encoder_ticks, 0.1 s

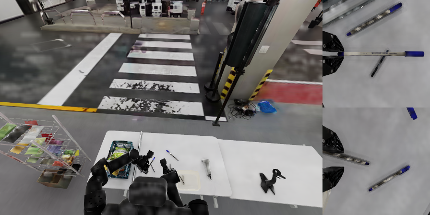R joints -2 0 27 -117 14 89 -7, 394 -122 89, 48 -11 -87, 32 -90 29, 26. L joints -55 30 -73 -83 118 64 62, 375 102 85, 4 -1 -100, -46 -89 -1, 6. Camera -56 -59 1377, 70 3 -72, 5 -100 1
2024,2045,2360,715,2204,3063,1973,26,1424,2387,1218,1106,3391,2779,2758,6

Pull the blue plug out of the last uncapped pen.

2009,2047,2252,736,1928,3028,1773,26,1468,2415,1242,1081,3431,2691,2810,0
